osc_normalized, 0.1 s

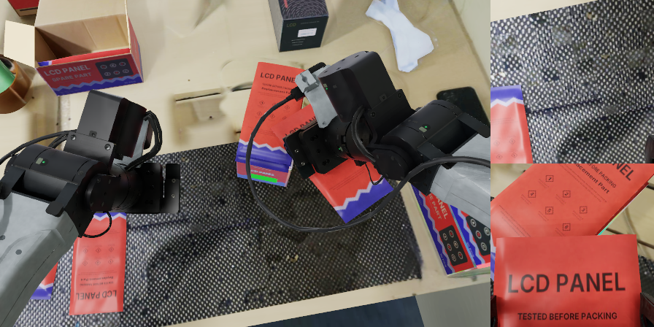R 383 -67 174, 47 27 -84, 49 -87 0, 88. L 317 201 155, 29 -6 -95, -8 -100 4, 97. Camera 108 56 747, 37 -2 -93, -7 -100 0

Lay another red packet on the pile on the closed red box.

[0.097, 0.035, 0.023, 0.004, -0.007, -0.181, -0.40, -0.075, 0.136, -0.048, -0.004, 0.023, 0.026, -1.00]
